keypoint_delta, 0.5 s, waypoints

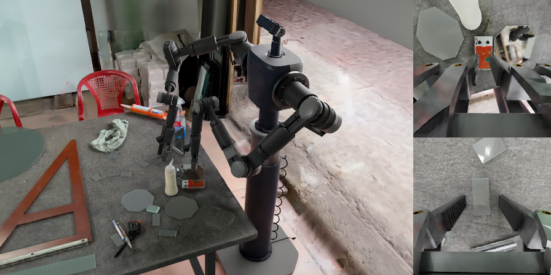R -242 1278 1685, -25 96 -12, -43 0 90, 59. L -64 1177 1470, -8 100 0, -2 0 100, 20. Camera 1302, 0 56 83, 100 0 0

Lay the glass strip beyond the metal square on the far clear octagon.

R502505499499500508504500488 L499500500502500505502500496
